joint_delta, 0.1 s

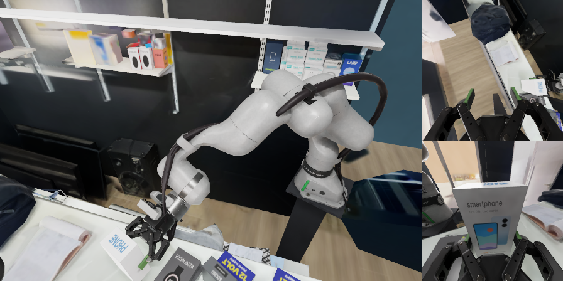R joints 74 43 -16 -103 143 128 -148, 331 256 107, 3 97 -22, 100 -3 0, 90. L joints 5 -63 7 -159 0 127 11, 354 533 394, 51 -2 -86, 1 -100 2, 91. Camera -55 363 814, 47 -62 -63, -80 -60 0

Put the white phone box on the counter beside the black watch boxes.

R494537506513533459472459
